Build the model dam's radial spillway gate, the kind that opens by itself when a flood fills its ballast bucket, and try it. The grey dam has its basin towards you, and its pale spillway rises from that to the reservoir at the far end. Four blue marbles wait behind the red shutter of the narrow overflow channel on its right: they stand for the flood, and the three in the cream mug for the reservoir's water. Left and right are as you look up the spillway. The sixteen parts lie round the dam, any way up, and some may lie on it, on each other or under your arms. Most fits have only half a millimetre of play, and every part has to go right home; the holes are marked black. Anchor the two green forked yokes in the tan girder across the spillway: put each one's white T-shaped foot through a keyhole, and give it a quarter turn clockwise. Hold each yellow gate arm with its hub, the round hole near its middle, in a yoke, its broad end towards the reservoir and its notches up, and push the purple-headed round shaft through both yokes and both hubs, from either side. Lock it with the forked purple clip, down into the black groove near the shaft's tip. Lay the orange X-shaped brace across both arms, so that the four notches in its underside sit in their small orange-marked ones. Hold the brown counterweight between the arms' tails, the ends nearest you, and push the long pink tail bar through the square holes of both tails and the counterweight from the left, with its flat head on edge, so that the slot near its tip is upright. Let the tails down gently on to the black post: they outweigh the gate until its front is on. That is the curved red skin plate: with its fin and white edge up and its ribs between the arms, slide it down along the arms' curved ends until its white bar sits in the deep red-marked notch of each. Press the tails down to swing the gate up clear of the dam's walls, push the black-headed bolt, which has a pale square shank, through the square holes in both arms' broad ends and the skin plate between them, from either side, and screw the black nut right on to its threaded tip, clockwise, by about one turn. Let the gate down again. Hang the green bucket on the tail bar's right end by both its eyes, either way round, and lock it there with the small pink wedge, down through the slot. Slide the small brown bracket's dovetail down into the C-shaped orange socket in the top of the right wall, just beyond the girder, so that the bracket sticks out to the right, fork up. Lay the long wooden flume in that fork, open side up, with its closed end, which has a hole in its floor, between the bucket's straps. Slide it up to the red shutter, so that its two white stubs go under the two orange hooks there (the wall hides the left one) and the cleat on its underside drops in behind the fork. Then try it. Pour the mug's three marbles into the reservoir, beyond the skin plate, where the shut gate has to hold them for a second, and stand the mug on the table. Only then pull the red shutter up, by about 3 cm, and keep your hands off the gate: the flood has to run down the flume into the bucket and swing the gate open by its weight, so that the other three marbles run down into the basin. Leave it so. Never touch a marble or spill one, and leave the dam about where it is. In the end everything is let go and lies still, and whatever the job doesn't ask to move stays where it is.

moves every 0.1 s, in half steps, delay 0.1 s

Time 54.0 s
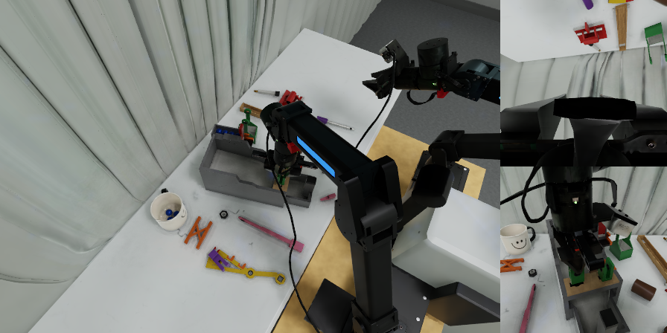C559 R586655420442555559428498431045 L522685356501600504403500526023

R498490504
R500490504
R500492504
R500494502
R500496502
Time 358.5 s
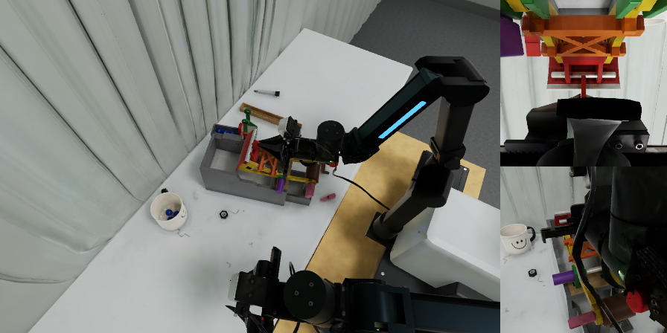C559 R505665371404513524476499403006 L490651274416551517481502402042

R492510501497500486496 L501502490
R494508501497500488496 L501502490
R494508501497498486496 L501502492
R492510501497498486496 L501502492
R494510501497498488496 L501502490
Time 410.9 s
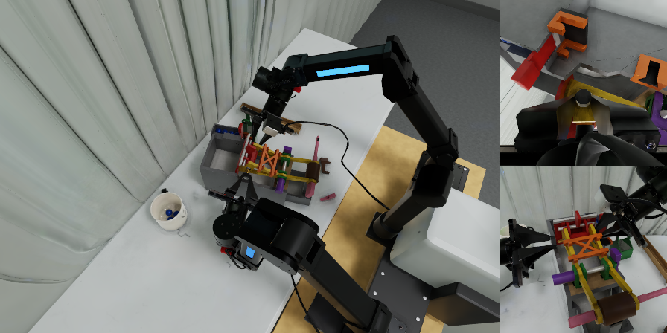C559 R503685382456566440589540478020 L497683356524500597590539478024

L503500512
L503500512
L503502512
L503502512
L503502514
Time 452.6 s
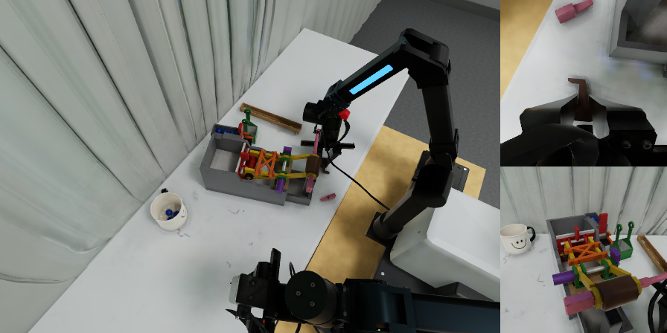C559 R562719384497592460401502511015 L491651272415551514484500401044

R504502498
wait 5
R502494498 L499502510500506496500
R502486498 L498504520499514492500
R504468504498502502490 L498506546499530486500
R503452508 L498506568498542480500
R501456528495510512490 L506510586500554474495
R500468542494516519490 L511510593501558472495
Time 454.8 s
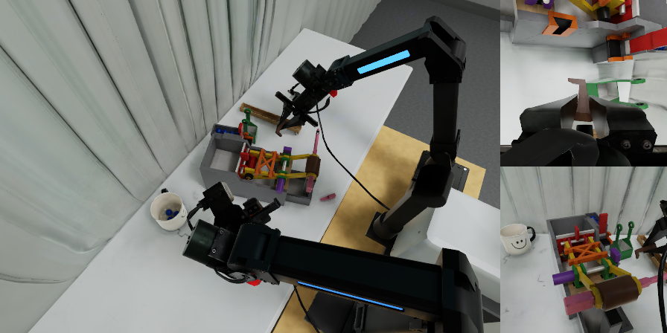C559 R521692408436575485424442530015 L497653321504561579417546469029

R396390503510506547490 L511490515511512493500
R406392482508498543490 L509492507508506495500
R424414439503484532490 L506494503
R439430407500472524490 L506494503
R456452375497462516490 L506494503
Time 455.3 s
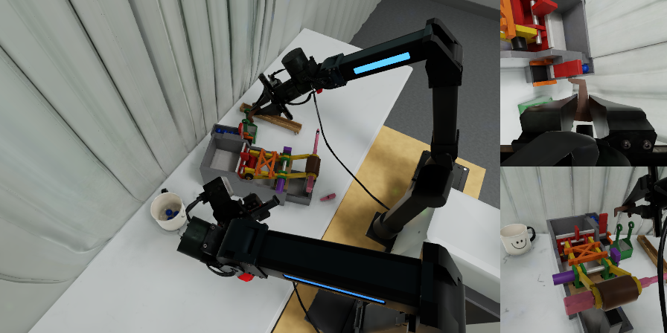C559 R500672403417554486444421526015 L498652324511556582417551476029

R467460362497456512490 L506494503
R479462355499454510490 L504496504
R487462359499456510490 L504496502
R497462358499456512490 L504496502
R503460357497454512490 L504498502
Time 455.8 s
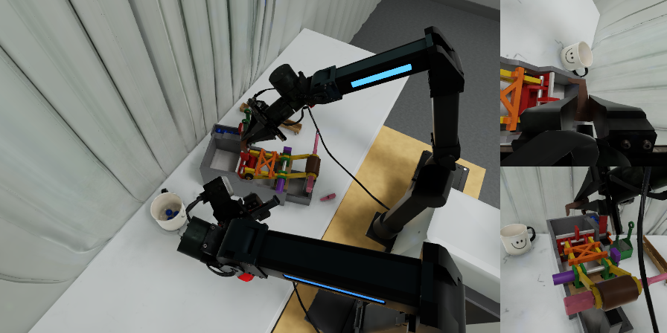C559 R495665369424549456442419509015 L498652324511555583417551477029

R510460369497456512490 L504498502
R513460378497460512490 L502498502
R512468413497472510490 L502498502
R507474441499480510490 L504496502
R500480476501490508490 L504498502
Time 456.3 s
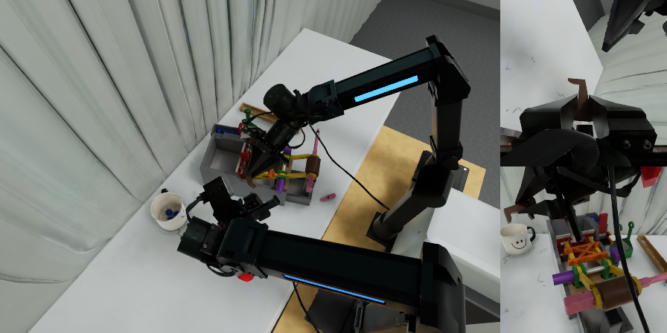C559 R499660341439544434444417496015 L498652324511555583417551477029

R495484490501494508490 L502498502
R494486497501496508490 L502498502
R494486497499498508490 L504498502
R494484499499498508490 L502498502
R494484499499498508490 L502498502
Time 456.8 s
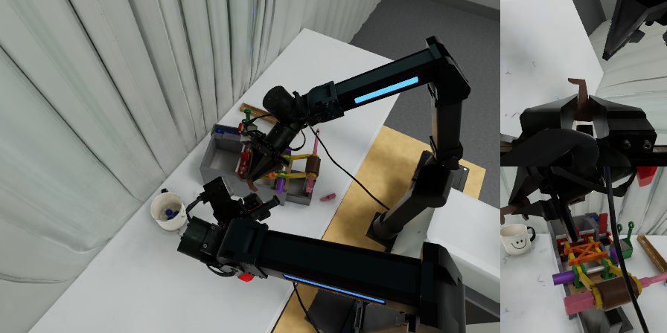C559 R499659339440544433445417494015 L498652324511555583417551477029

R494484499501498508490 L502496502
R494486499501498508490 L504498502
R494486499501498508490 L504498502
R494484499501498508490 L502498502
R494486499501498506490 L502498502
R494486499501498506490 L504498502
R494484499501498508490 L504498502
R494486499501498508490 L502498502
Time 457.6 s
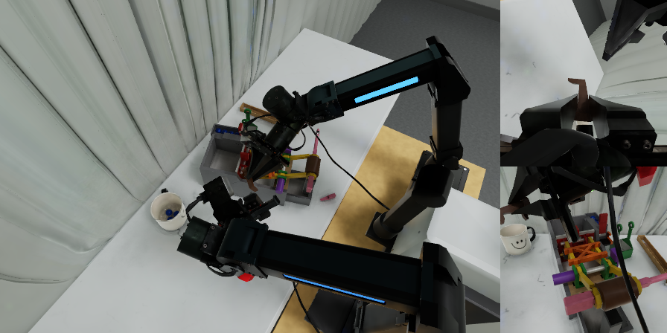C559 R499659339441544433445417494015 L498652324511555583417551477029

R494486499501498508490
R494486499499498508490 L504498502
R494484499499498508490 L504498502
R494484499501498508490 L502498502
R494486499501500508490 L502498502
R494486499501500508490 L504498502
R492486499501500508490 L504498502
R492484499501498508490
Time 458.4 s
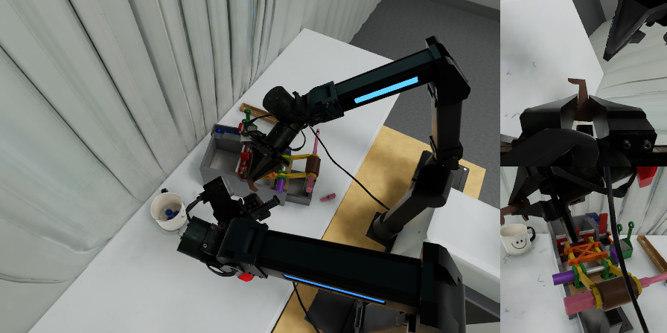C559 R499660339441544433445417494015 L498652324511555583417551477029

R492484499501498508490
R494484499501500508490
R494484499501500508490
R494484499501498508490
R492484499499498508490
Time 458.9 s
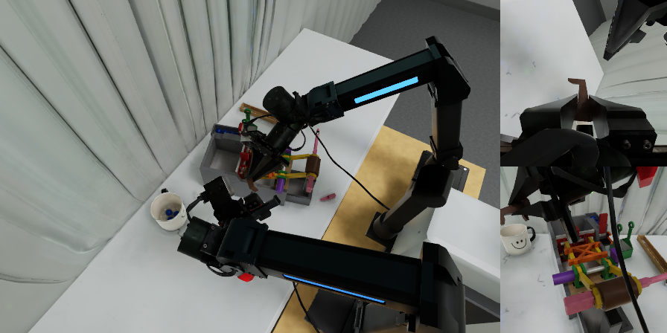C559 R499660339441544433445417494015 L499652324512555583417552478029

R494484499499498508490
R494482499501498508490
R492482499501500508490
R492484499501500508490
R492484499501500508490 L501506508
R492482499501500508490 L503514516500500498500
R492484499501500508490 L508526523499500494500
R494484499499498508490 L508532523497500492500
R494482499499498508490 L506528522497498492500
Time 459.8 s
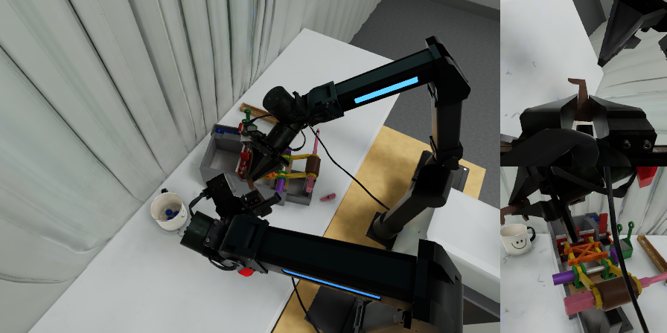C559 R499660339441544433445417494015 L500654328515554583418553480029

R494482499499498508490 L501520512
R494484499501500508490 L501518510
R494484499501500508490 L501518510
R492484499501500506490 L501516512
R492482499501500508490 L499516510
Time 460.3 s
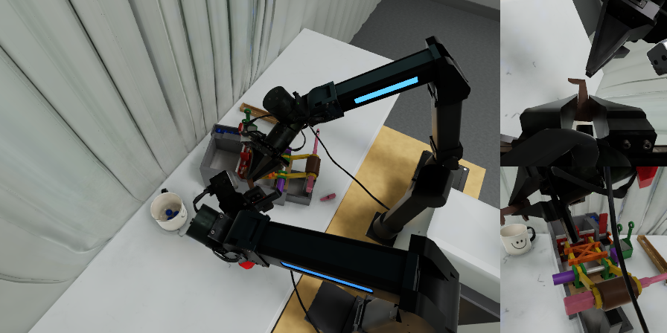C559 R499660339441544433445417494015 L501658332516553583419556480029

R494482499501498508490 L499516508498498498500
R492484499501498508490 L499516508
R494482499499498508490 L501514508
R494482499499498508490 L498510504
R494484499501498508490 L496510500
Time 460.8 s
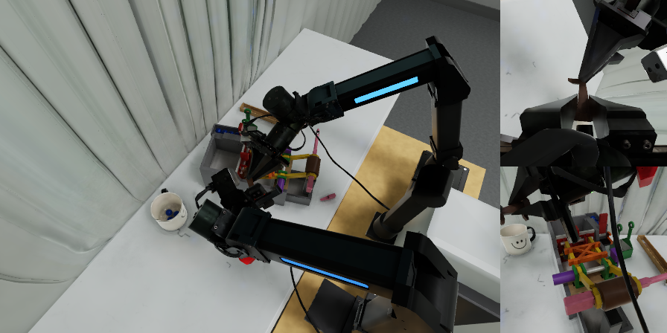C559 R499660339441544433445417494015 L502659334517553583420556480029

R492484499501500508490 L498508498496498500471
R492484499501500508490 L498508498496498500471
R492484499501500508490 L498508498496498500486
R492484501501500508490 L500504500498498498491
R492484501501500508490 L500506500498498498491
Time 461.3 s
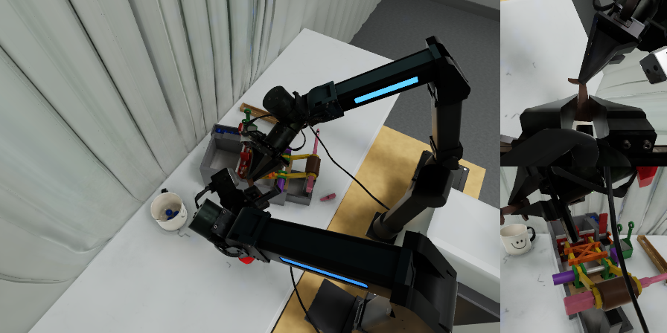C559 R499659339441544432445417494015 L501660334516554583420556479010

R492486499501500508490 L502506500498498498491
R492486499501500508490 L500504500
R494486499501500506490 L502506500
R494486499501500506490 L502506498
R494486499501500506490 L502506498
R494486499501500506490 L502506500
R494486499501500506490 L502506500
R494486499501500506490 L502506498
R494486499501500506490 L502506498
R494488501 L502506498
R494488501 L504506498
R496490498 L504506498
R496490498 L504506498
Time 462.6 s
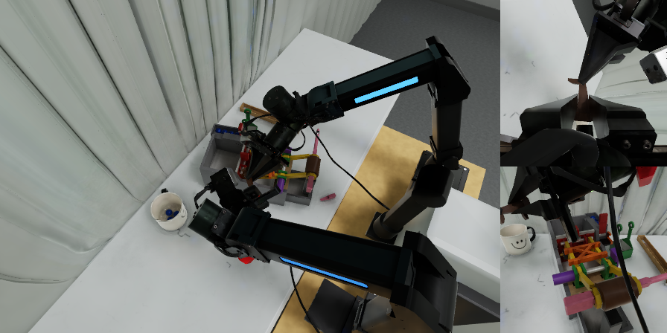C559 R499659339440544433446416494015 L501660334515553583419555479010

R496490498 L504506498
R496490500 L504506498
R496490500 L504506498
R498490498 L504506498
R498490498 L504506500
R496490498 L504506500
R496490498 L504506498
R498490498 L504506498
R498490498 L504506498
R496490498 L504506498
R496490498 L504506498
R496490498 L502504500
R496488498 L502504500
R496488498 L502504500
R496490500 L502504500
R496488498499498506514 L502504500497496492491
R498488498499498506510 L502506500495494484491
R498490498498498504506 L500508502491484465491
R498492500 L498510502487478451491
R500492500 L496514502480472440491
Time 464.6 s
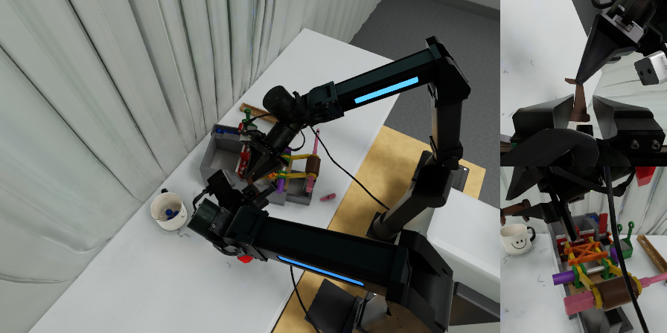C559 R499659339440544433446416494025 L501660335518554582430566472009

R500488500 L496516502478468432491
R509480509498496504500 L498518500474464430491
R516474519499496506500 L498518500473464428491
R525466528505496512500 L498518500472464430491
R533480533511494511500 L492506505476464434491
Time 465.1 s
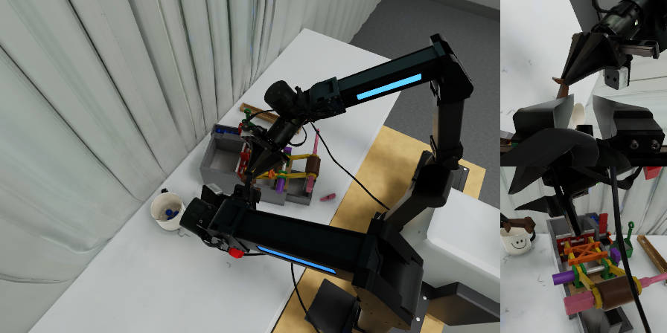C559 R499657341439542433447415494024 L502664335527556578478583448010

R532502521526486516500 L489500507476464438491
R525510512538480525500 L489502507476464436491
R518514500551474535500 L491502507474464436491
R512516497558470541500 L491500507474462436491
R510516495562468543500 L493498507477466442491
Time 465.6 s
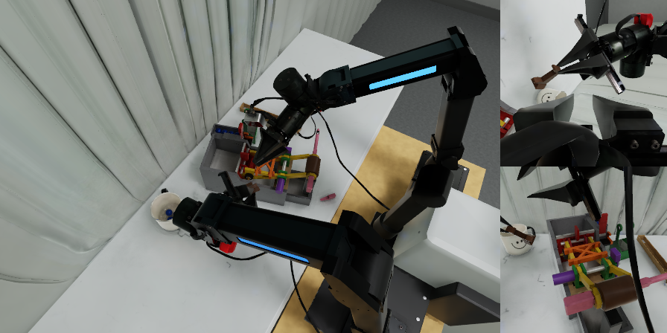C559 R503651345437543436469410469024 L502667336536557574537564433010

R508514495562468543500 L493498507477468446491
R508510497564466542500 L492498505484476461491
R508510497564466542500 L492496505489484473491
R510510499564464540500 L490494505497492488491
R510510497564462538500 L492492503502496496491
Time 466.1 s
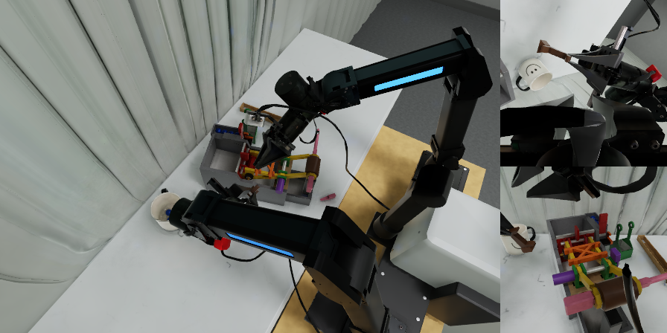C559 R503652344435550443518437424024 L502668336542556571570529435010

R510512499564462536500 L492492503
R512510499566462536500 L492494503
R510526499566460536504 L490494503
R508540499565460534500 L490494503
R508570499559462531500 L490494503
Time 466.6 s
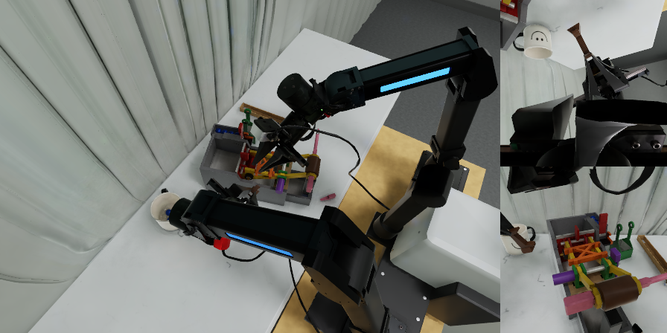C559 R504653343434556450556492417027 L502668336543555571571528436010

R510590499555464527500 L492494505
R510580499542472518500 L492494505
R508562499529480511500 L492494503
R506534499512490505500 L492494503
R508524501504496498500 L492496503
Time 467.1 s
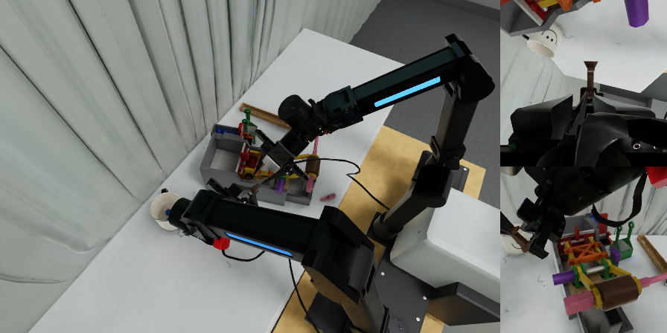C559 R504666343433559455570530435028 L502668337543555572572528436010

R510518501501498494500 L494496503
R512518499499498492500 L494496503
R512520499499500492500 L494496503
R512520499499500492500 L494496503
R512518499499500492500 L494496503
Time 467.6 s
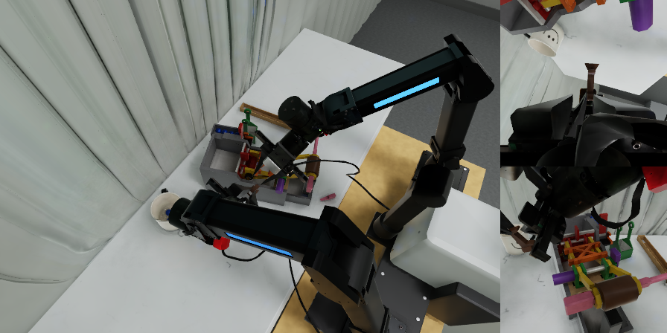C559 R504666343432558455570532437028 L502668337543555572572528436010

R512518499499498492500 L494496503
R512518499499498492500 L494496501
R512518499499498492500 L494496501
R512518499497500492500 L494496503
R512518499497500492500 L494496503
R510514499497500492500 L494496503
R508512499497500494500 L494496503
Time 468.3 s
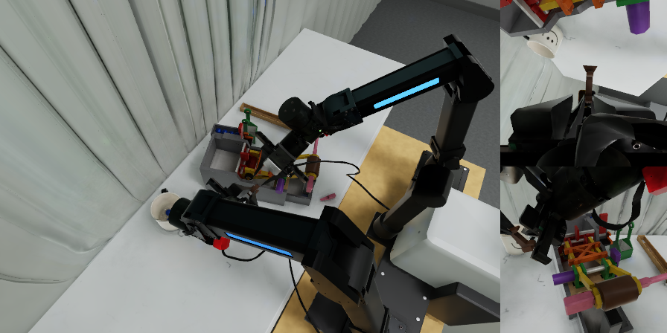C559 R504667343433559455570532437028 L502668337543555572572528436010

R508512499497500494500 L494496503
R508512499497500494500 L494496503
R508512499497500494500 L494496503
R508510499497500494500 L494496503
R506510499497500494500 L494496501
R506510499 L496498500
R506508499 L496498500
R506508499 L496498500
R506508499 L496498500
R506508499 L496498500
R506508499 L496498500
R504508500 L496498500
R504506500 L496498500
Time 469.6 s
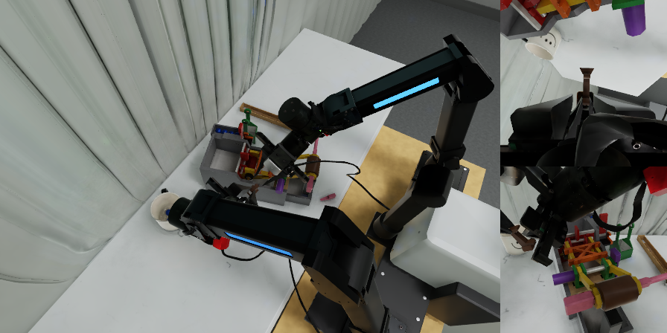C559 R505668343434560455571530436028 L502667337542555572571529436010

R502504500 L496498500
hold
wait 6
R495506494
R489510491
R481514486
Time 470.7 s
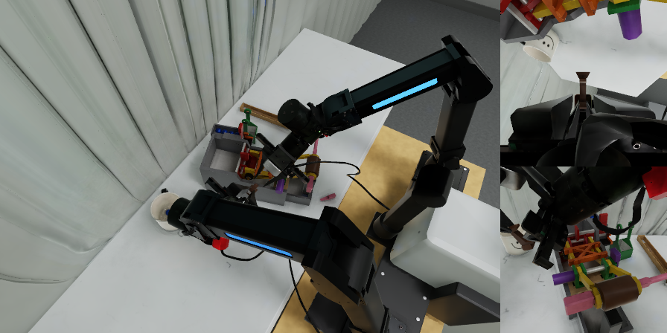C559 R505670343435561455572529436028 L501667337542555573571529436010

R476510484
R479508488502502502500
R483504493
R486502495
R486504495
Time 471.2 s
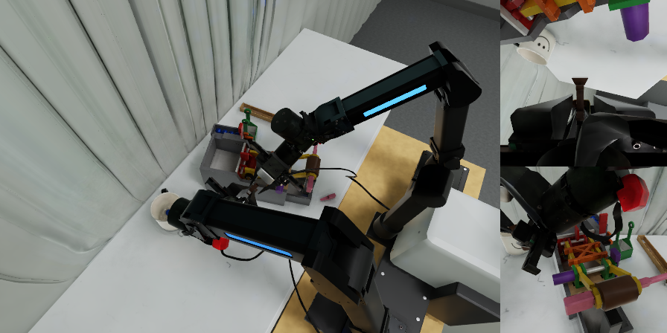C559 R502673340436562454572528437028 L501667337542555573571529436010

R485504493
R485504493
R485502493
R486502495
R490498499
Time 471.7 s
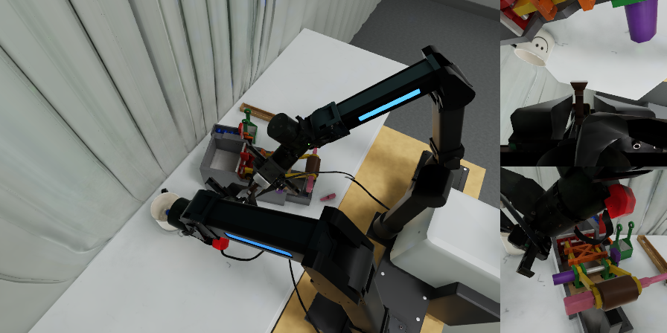C559 R500675338436562454572528437028 L501667337542555573571529436010

R494496499
R494494501500502504473
R494494501500502504473
R496496498500502502488
R500498496500500500492
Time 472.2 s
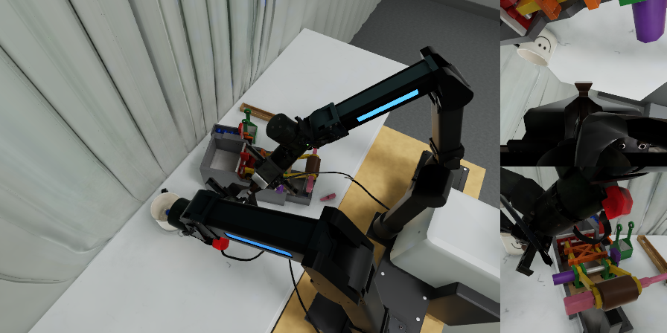C559 R499675338435561455571529436009 L501667337542554572572529436010

R500498496500500500492
R500498496500500500492
R500498496
R500498496
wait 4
L500500500500500500514
L500500500500500500510
L500500500498500500506
L504500498
L504500498
